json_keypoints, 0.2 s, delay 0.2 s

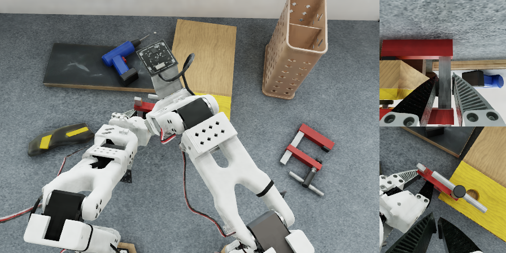R 228 20 138, 45 26 -86, 55 -83 4, 0. L 260 90 47, 75 -10 -66, 13 99 0, 12. Camera 3 5 560, 42 -3 -91, 3 -100 5
{"right": {"points": [174.1, -10.8, 241.1, 222.0, 28.2, 137.7, 233.1, 11.5, 138.5]}, "left": {"points": [170.7, 102.7, 125.4, 262.5, 106.0, 46.6, 258.3, 74.7, 46.7]}}

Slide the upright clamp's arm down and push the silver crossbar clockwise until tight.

{"right": {"points": [178.6, -9.7, 230.4, 229.4, 31.2, 129.2, 240.4, 14.5, 130.0]}, "left": {"points": [171.0, 103.0, 126.7, 262.0, 100.6, 47.9, 259.3, 80.8, 48.0]}}
